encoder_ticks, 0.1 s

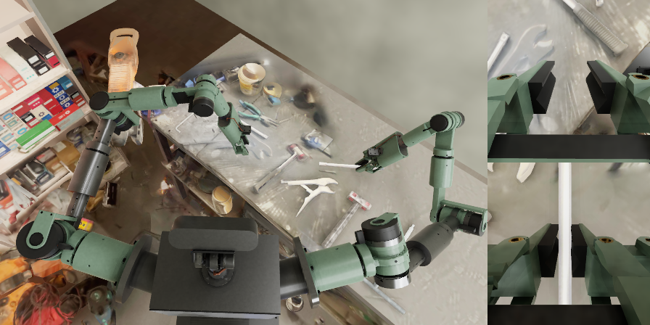R joints 125 -35 -76 -85 87 124 -62, 416 -506 50, 2 40 -92, 100 -4 1, 11. L joints -14 84 -18 -79 -101 80 1, 424 -53 147, -1 -35 -94, -100 2 0, 31. Camera -161 -46 1072, 49 0 -87, 3 -100 2
3474,1654,1181,1083,3041,3458,1338,11,1890,3002,1848,1154,905,2959,2061,31

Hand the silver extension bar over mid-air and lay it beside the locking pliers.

3438,1647,1187,1085,3029,3433,1316,0,1890,3002,1848,1154,905,2959,2061,34
